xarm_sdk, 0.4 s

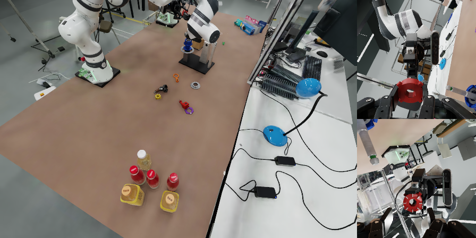R 416 -22 343, -73 68 -8, -66 -66 35, 60. L 369 19 334, 88 -48 -1, -18 -30 -94, 40. Camera 834 -1081 767, -20 53 -83, 89 44 6
right.set_servo_cartesian([416.2, -21.7, 342.7, 103.4, 68.7, -120.4])
right.set_gripper_position(563)
left.set_servo_cartesian([369.1, 18.5, 334.4, -90.7, -20.1, -118.7])
left.set_gripper_position(373)

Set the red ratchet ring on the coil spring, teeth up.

right.set_servo_cartesian([415.9, -21.7, 342.9, 103.5, 68.7, -120.3])
right.set_gripper_position(570)
left.set_servo_cartesian([366.9, 22.2, 341.1, -89.9, -19.8, -119.7])
left.set_gripper_position(0)
